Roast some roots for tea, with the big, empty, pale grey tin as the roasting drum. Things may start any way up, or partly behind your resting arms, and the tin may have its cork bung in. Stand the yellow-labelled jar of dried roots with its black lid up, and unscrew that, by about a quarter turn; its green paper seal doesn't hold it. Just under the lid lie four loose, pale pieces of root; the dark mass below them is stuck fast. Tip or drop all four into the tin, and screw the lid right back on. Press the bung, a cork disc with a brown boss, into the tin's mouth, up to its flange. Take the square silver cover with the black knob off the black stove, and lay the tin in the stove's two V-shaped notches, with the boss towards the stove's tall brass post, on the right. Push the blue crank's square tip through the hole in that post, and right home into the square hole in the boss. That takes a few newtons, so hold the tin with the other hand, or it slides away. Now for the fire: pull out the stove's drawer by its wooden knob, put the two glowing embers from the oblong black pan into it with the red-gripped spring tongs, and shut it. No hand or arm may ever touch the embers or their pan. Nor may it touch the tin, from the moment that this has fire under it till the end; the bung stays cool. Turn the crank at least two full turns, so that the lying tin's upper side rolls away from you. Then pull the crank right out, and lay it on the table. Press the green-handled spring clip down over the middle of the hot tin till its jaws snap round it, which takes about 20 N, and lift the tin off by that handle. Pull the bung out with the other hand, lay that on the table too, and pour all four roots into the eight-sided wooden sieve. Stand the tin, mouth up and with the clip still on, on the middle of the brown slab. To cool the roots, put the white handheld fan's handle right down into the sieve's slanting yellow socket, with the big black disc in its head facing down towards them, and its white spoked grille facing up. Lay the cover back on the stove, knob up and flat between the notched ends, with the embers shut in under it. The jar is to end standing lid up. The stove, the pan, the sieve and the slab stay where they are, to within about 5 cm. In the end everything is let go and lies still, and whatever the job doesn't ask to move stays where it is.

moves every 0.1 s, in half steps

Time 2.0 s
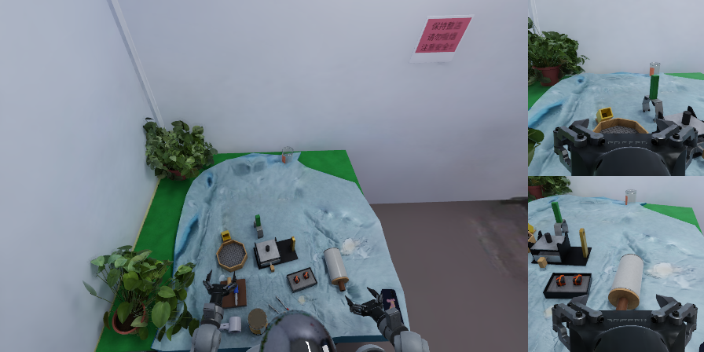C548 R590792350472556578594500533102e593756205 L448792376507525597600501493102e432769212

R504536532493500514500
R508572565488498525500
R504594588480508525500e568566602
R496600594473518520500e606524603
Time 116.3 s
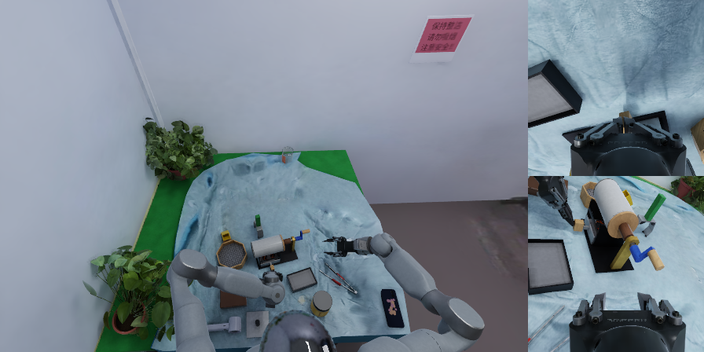C548 R566807407431565532507462592049e644731301 L505830386505582557400500509004e425721345

R436446590521466481500 L498498506
R437456584519468481500 L498498506
R439466576517472483500 L496498506
R465482544509486491500e459510549 L496498506
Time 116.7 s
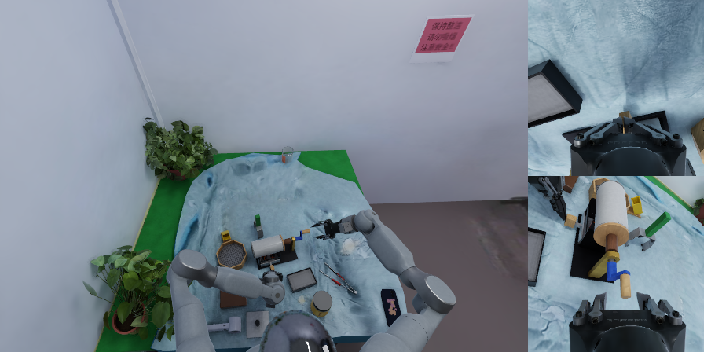C548 R554799423434571525480451585047e633733320 L505830386505582557400500509004e425721345

R489492515e485510515 L496498504
R504502502 L496498504
L496498506
L496498506
L496498504
L496498504
L496498506
R492512503 L503478482
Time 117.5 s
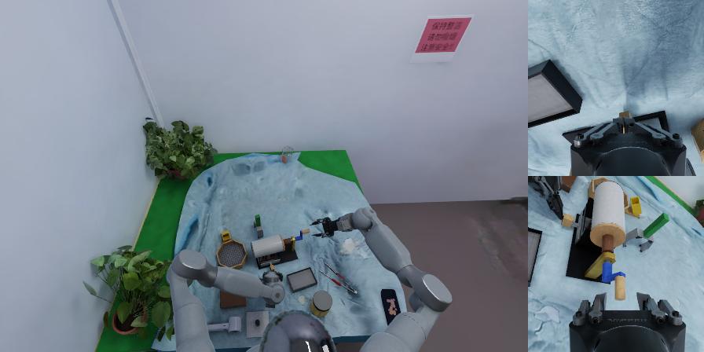C548 R552798425434571525478450584047e631735322 L505829385505582557400499509004e425721345

R481526509 L509460460
R482522505 L512466465
R484520501 L502460500502496500500
R484520505 L490446527504490500500
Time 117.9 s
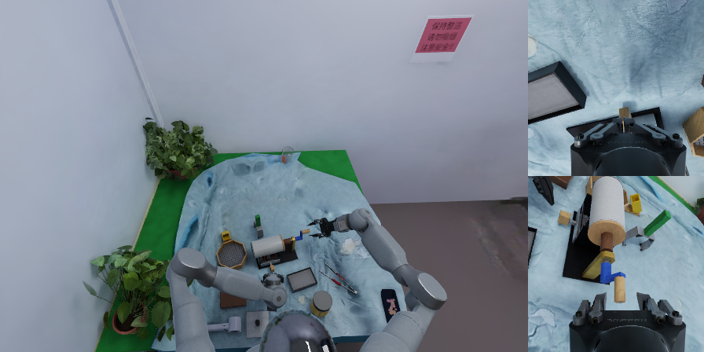C548 R549802427434571526478450584047e628736324 L505822382503582558400499506004e425718346

R480522505 L494438538506492498500
R486516503 L488442537504492500509
R492510501 L485440539504490502509e500450504
R494508500 L488444537504492500507e504450506
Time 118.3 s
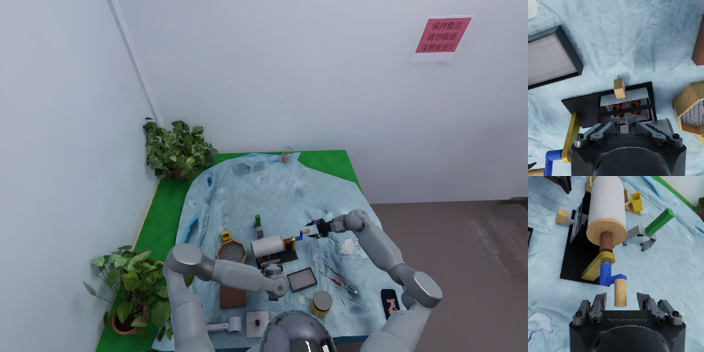C548 R546805427434571525478450584047e626738325 L503810390499580560400499500011e424710346

R496506500500498500460 L487446541506492500509
R498504500500498500460 L485448543504490502507
R500502498500500500466 L485450543504490500505
R498500498500500500484 L485454549506490500512
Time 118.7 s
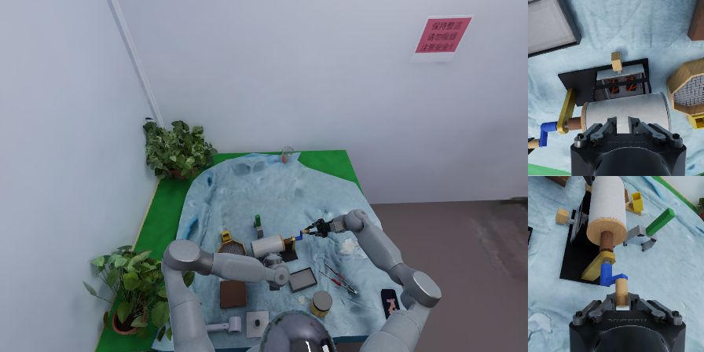C548 R546805428434571525478450584018e626738326 L501800398495578562400498494020e424703347

R498500498500500500484 L479458553506490502511e508456501
R498500498500498500483 L485468541504492500507e512454503
L485478549506492500512
L478490559504490500510
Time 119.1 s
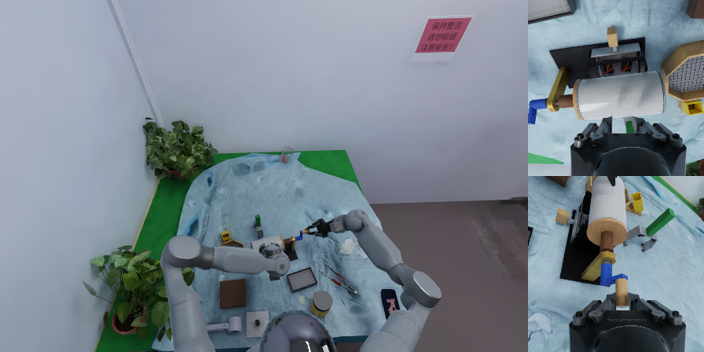C548 R546805427434571525478450584018e626738326 L497795407490576564401498487033e425698347

L481490549504492500507
R496508508 L483494551504492500509
R493514520 L482500563504492500508e516496505
R495516522 L478504561504490500505e516496505
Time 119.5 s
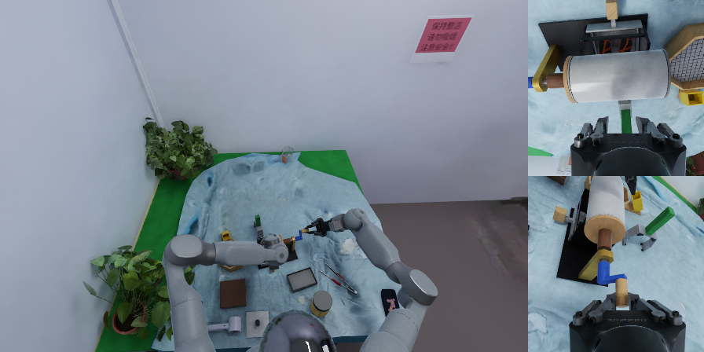C548 R545806429434571525478450584018e624739327 L495794417488575565402499482043e427697347

R497520516 L474506562504490502507
R499524512 L476508567504490500506
R499526510 L474512566504490500500
R500530504 L474514564504490500500
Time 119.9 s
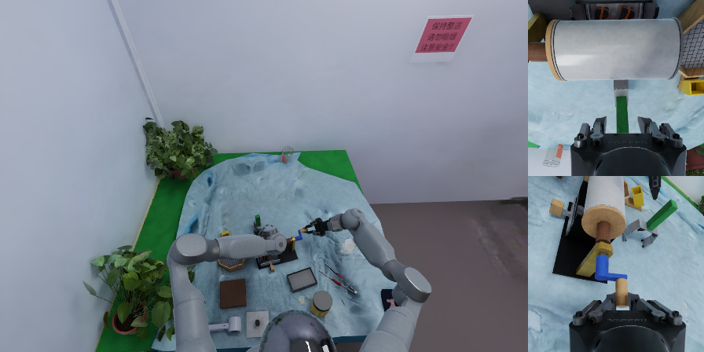C548 R545811432434571525477450583018e621740330 L490795432482572567403499475049e430700349

R502534498 L474514566504490500500
R502530496 L476512559504490500500
R505532486 L484506533502494500500e504524502
R505534478 L495504510e494518500
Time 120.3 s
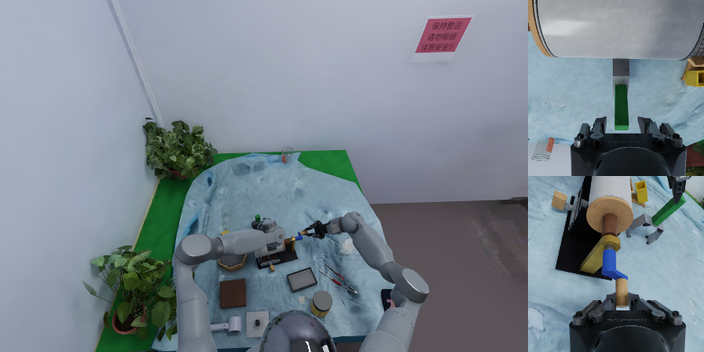C548 R545817431434571525478450583018e620742329 L487797441479571568404500471049e433703350

R508530466e516520471 L496504500
R511524461e522518467 L494502500
R509508460 L494500500
R511498459 L496502498
